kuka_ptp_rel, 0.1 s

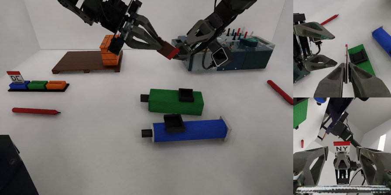R joints 11 50 -7 59 114 91, 315 -58 162, -76 65 -5, -43 -44 79, 56. L joints -20 12 38 -83 56 159, 290 6 182, -2 -86 -51, -89 25 -38, 3. Camera -111 29 324, 80 1 -60, 0 -100 -1

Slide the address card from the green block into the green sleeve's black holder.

R: GRIP(55.6)
L: PTP_REL {A1 -0.03, A2 -0.08, A3 0.02, A4 0.03, A5 0.03, A6 -0.10}
L: GRIP(0.0)
